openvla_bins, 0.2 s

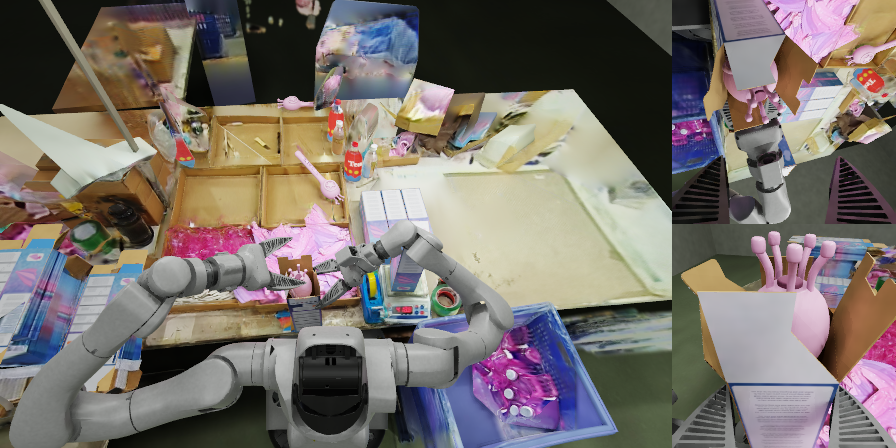R -69 202 1075, -79 51 33, -29 -79 53, 102. L -107 96 900, 63 -3 78, -31 -92 22, 108. Camera 1280, 3 -56 -82

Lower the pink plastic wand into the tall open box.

128 128 128 128 128 128 197 126 125 121 128 128 128 234
